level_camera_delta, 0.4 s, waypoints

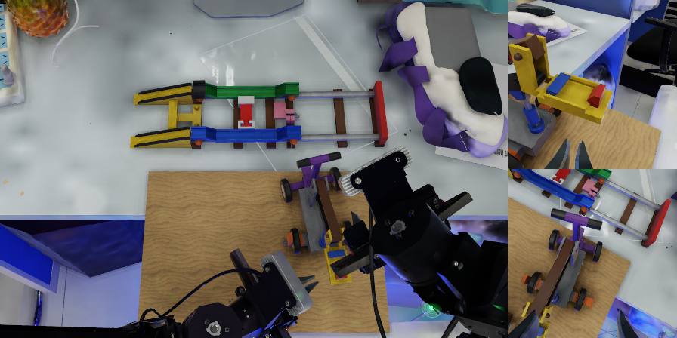R 153 635 206, -21 72 66, 88 -17 45, 45. L 85 749 135, 83 28 48, 51 -3 -86, 5. Camera 855, 1 93 37, 100 -1 0

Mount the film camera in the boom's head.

R530465481530475490517 L484514510471473516513
